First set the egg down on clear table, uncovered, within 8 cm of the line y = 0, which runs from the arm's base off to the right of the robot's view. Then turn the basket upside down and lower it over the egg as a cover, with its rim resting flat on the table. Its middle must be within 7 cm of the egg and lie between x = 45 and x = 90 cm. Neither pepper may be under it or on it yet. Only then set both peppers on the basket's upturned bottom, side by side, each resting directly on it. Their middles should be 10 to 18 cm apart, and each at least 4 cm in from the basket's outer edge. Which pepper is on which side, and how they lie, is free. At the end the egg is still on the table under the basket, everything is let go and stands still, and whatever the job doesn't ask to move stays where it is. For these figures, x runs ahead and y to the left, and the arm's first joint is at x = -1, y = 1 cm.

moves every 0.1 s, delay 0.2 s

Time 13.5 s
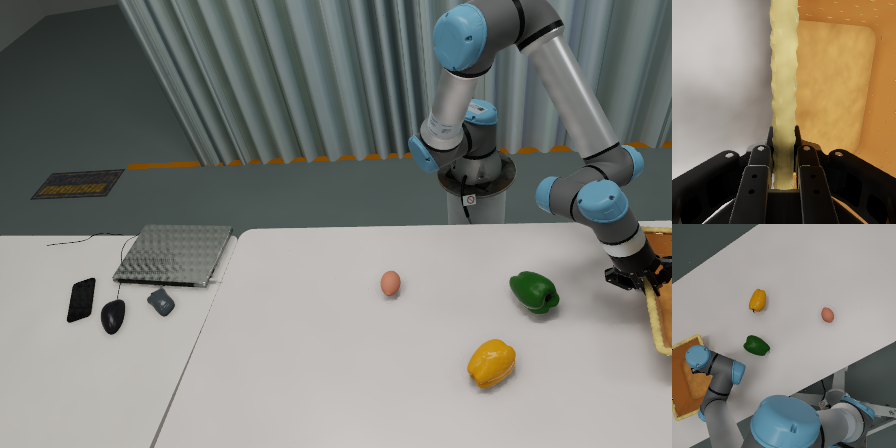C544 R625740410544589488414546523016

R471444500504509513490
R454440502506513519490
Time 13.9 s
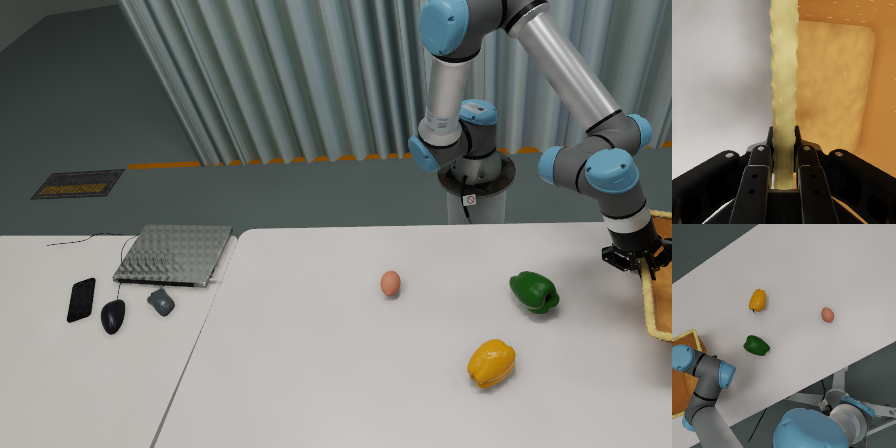C544 R618723410533594489412535531016

R435450506510518521490
R432454509512518520490
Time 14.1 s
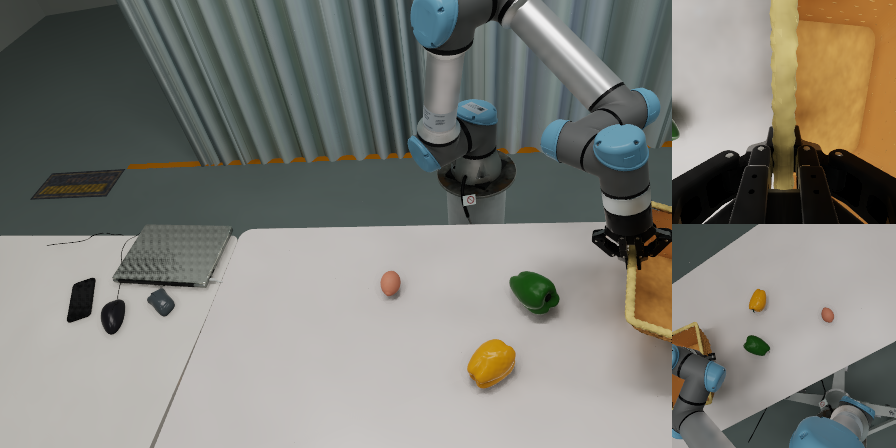C544 R608713411519598492411521541016

R431456511512518519490
R430459513514517518490
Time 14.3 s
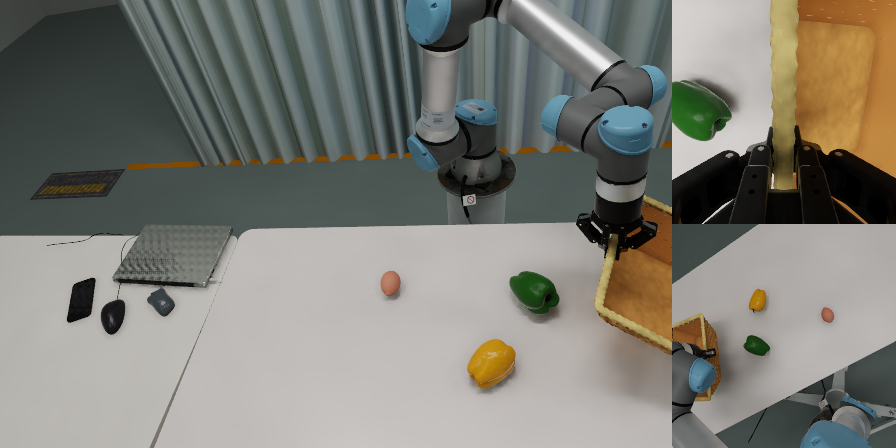C544 R597705412506600497415506552016

R431462515514517518490
R429465517516517517490
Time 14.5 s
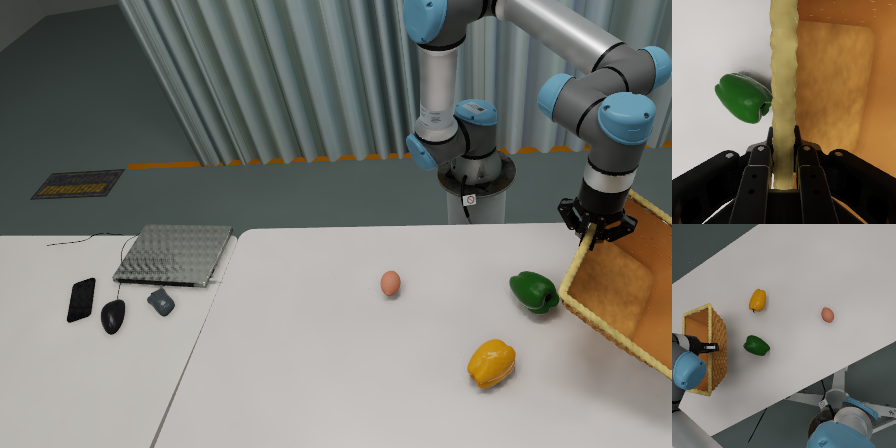C544 R584697414494600505421492561016

R429467519516517516490
R428471521518517515490
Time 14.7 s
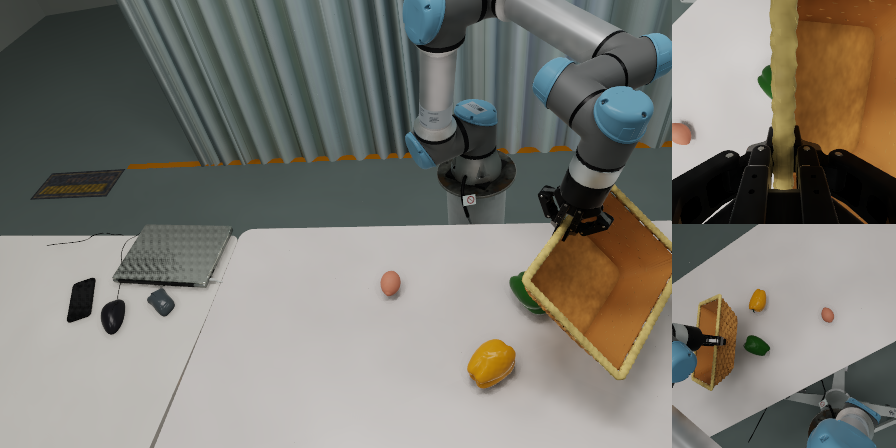C544 R572690417484597516430478567016

R428474523519517515490
R427479527521518514490
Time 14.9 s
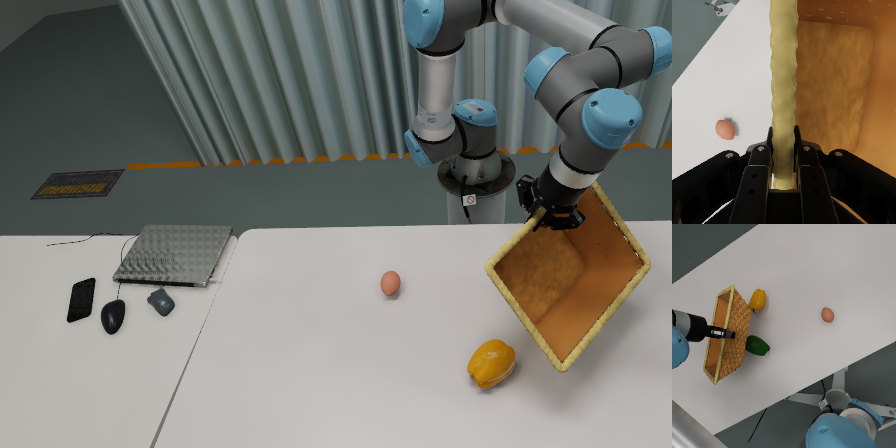C544 R559684421477593528440464571016

R426483529522518514490
R426490532524518513490
